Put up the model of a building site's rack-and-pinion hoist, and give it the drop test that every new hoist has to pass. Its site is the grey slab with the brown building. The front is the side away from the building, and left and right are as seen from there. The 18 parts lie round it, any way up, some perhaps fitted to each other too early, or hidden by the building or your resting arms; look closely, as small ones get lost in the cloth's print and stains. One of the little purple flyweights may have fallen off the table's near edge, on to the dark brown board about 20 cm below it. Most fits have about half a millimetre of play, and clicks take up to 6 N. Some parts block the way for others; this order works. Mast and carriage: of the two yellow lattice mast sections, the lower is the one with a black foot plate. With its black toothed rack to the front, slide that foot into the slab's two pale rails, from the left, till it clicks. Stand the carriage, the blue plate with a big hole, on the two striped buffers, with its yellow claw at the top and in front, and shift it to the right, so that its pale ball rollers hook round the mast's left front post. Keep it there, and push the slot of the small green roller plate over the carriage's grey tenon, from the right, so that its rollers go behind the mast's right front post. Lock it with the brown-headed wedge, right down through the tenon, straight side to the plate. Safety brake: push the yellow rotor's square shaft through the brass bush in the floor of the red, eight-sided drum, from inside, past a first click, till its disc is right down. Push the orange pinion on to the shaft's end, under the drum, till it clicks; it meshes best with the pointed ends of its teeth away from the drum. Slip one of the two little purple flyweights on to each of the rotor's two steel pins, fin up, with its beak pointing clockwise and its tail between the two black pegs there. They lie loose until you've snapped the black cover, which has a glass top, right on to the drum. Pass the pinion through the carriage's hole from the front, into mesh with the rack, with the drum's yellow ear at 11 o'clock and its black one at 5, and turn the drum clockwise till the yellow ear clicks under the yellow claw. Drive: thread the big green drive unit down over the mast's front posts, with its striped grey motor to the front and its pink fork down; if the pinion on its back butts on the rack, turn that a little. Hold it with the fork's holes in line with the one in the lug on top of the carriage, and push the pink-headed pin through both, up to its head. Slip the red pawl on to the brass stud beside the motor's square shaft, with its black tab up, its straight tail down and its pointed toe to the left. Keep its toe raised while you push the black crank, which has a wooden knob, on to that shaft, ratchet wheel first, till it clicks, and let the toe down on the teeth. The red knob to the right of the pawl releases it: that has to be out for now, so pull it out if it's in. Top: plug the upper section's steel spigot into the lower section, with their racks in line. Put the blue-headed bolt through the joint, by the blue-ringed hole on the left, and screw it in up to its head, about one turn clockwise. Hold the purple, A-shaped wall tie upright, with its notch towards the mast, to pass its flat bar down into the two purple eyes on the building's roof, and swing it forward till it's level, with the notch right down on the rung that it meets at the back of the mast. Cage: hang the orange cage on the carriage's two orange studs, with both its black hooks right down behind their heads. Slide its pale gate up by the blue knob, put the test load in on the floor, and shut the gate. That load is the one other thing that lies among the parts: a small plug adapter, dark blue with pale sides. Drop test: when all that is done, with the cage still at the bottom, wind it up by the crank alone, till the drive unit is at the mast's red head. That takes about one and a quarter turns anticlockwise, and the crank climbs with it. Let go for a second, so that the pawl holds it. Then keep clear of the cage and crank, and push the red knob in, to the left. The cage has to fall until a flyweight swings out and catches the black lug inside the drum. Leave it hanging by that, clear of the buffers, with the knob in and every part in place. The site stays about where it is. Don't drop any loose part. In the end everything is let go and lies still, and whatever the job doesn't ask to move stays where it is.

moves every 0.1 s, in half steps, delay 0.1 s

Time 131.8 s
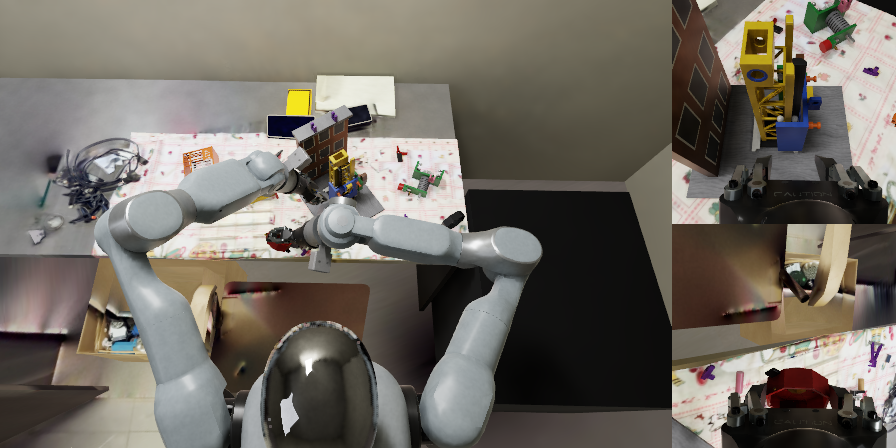C565 R462761359444580521419442504065e592708325 L492779404539587528553503415048e415662323

R527456512478528505490
R529458516478530505490
R529458520478530507490
R530460522478530505490
